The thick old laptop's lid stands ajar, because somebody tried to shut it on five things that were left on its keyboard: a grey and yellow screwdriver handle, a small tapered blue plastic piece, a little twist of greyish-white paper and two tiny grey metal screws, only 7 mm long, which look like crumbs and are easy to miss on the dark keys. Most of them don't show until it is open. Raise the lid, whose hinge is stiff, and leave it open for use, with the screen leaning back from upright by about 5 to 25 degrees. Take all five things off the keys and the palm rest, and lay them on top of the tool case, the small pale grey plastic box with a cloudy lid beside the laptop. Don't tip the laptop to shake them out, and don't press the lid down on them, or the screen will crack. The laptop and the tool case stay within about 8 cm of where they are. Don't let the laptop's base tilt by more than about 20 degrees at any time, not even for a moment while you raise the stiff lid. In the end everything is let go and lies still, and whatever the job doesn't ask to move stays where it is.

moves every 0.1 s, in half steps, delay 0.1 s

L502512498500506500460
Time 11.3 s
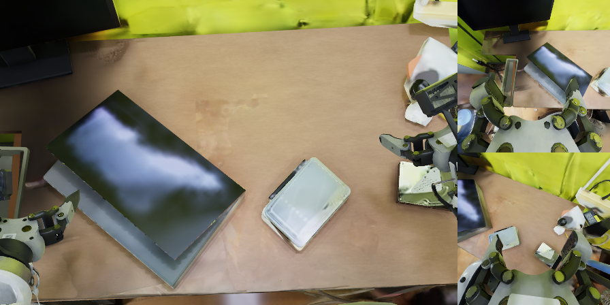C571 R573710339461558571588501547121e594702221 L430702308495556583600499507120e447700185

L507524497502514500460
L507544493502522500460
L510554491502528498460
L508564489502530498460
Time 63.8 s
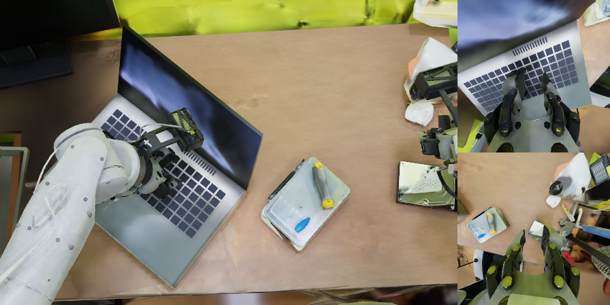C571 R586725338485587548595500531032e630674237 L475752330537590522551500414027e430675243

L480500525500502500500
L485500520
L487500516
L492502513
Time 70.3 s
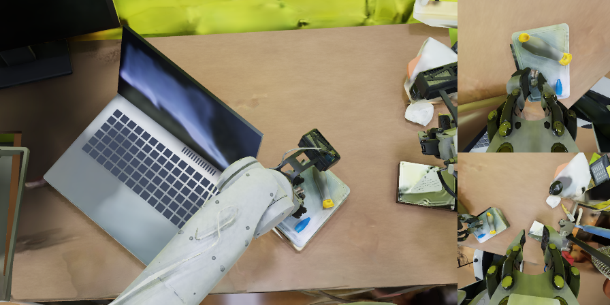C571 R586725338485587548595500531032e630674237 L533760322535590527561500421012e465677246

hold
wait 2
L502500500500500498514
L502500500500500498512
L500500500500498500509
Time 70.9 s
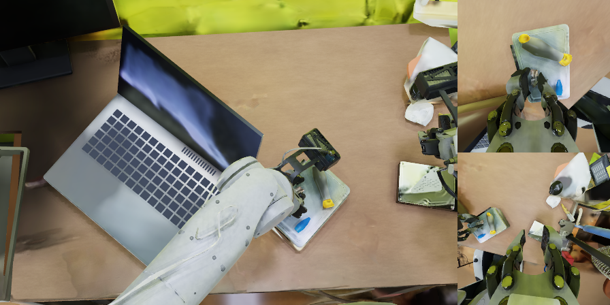C571 R586725338485587548595500531032e630674237 L533760322535590527561500420018e466677246

hold
hold
hold
L496478497
L495454495
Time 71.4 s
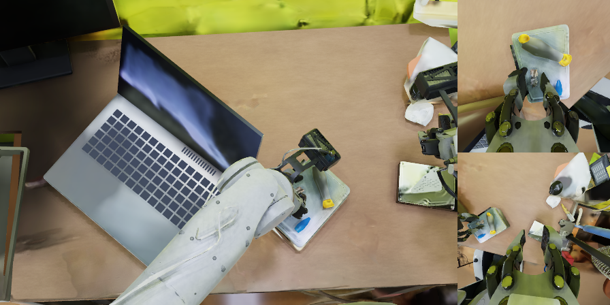C571 R586725338485587548595500531032e630674237 L533760322535590527561500421022e466677246

L478436472
L460430451
L453446443
L458462446
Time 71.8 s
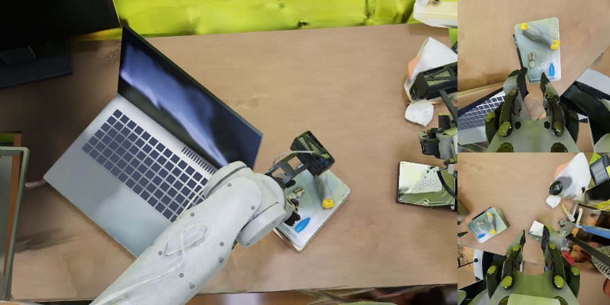C571 R586725338485587548595500531032e630674237 L527747315534590527561501421022e451681242

L460470447
L473482467
L478482472
L475480467
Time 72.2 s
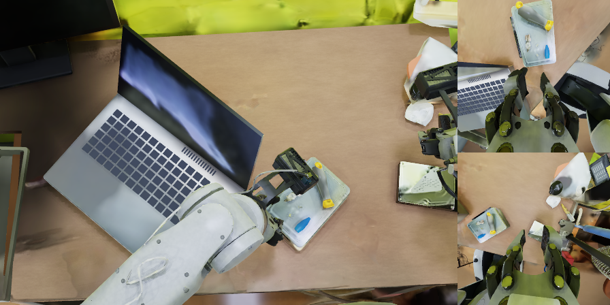C571 R586725338485587548595500531032e630674237 L521742307535590528561501421022e441684237

L475482469
L480486476
L483488481
L488494486
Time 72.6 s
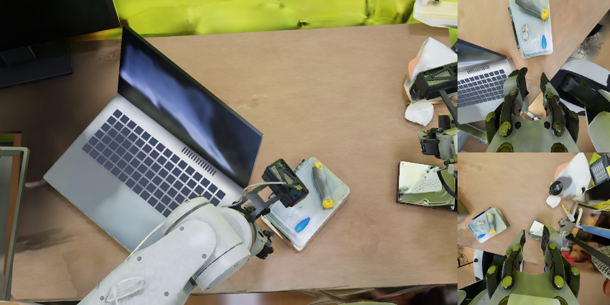C571 R586725338485587548595500531032e630674237 L516738301535590528561501421022e434685233

L492494488
L492494488e481490503
L489494490e479488505
L489494492
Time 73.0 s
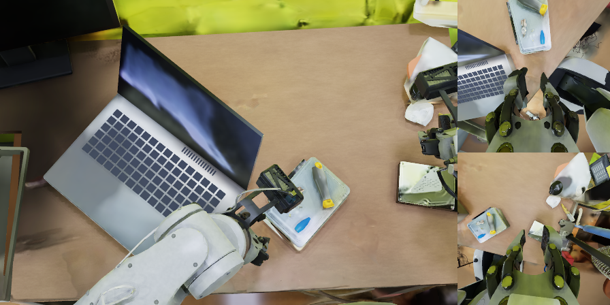C571 R586725338485587548595500531032e630674237 L514737299535590527561500421022e431685232

L493494491
L493494491
L495498493
hold
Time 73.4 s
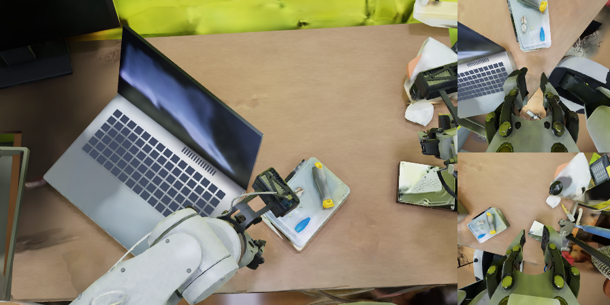C571 R586725338485587548595500531032e630674237 L512736297535590528561501421022e429684231

hold
hold
hold
hold
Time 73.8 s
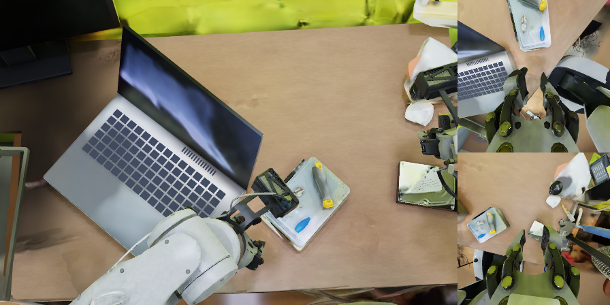C571 R586725338485587548595500531032e630674237 L512736297535590528561501421022e429684231

hold
hold
hold
hold
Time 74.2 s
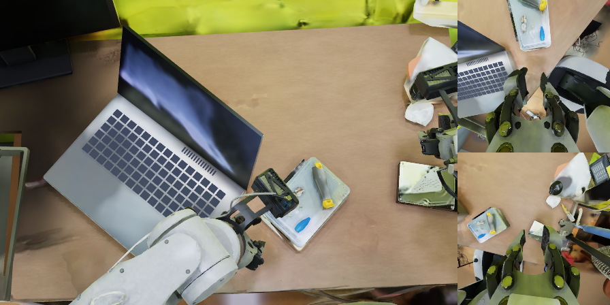C571 R586725338485587548595500531032e630674237 L512736297535590528561500421022e428684231

hold
hold
hold
hold
